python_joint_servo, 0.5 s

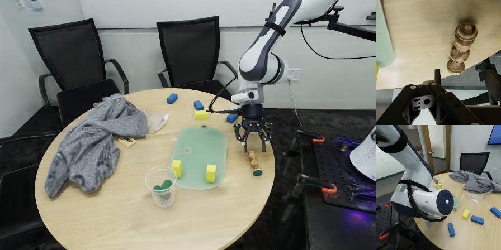R joints -69 42 39 -138 7 137 -144, 347 -27 60, -21 68 -70, -96 -28 1, 60. Camera 405 574 651, 23 -73 -64, -96 -27 -3
arm.servo_j([-1.198, 0.733, 0.673, -2.408, 0.120, 2.393, -2.511])
arm.gripper.move(0.060)

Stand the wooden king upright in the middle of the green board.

arm.servo_j([-1.205, 0.726, 0.677, -2.424, 0.122, 2.408, -2.526])
